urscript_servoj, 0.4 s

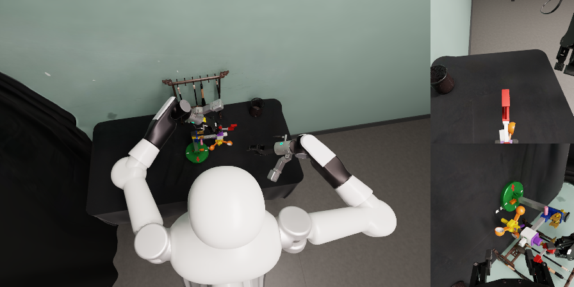R joints 67 85 -65 -117 -10 -39 41, 382 -185 264, 30 66 -69, 14 69 71, 50. L joints -87 21 80 -61 -39 29 -67, 522 -37 269, -2 -69 -73, -100 4 -1, 18. Camera -40 21 1267, 43 -2 -90, -10 -99 -2
servoj([1.1731, 1.4845, -1.1370, -2.0428, -0.1750, -0.6767, 0.7097]) # right
rq_move(72) # right
servoj([-1.5153, 0.3741, 1.4005, -1.0593, -0.6858, 0.5094, -1.1684]) # left
rq_move(189) # left

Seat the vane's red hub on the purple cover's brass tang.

rq_move(69) # right
servoj([-1.5365, 0.3802, 1.4598, -1.0605, -0.7459, 0.4840, -1.1378]) # left
rq_move(255) # left
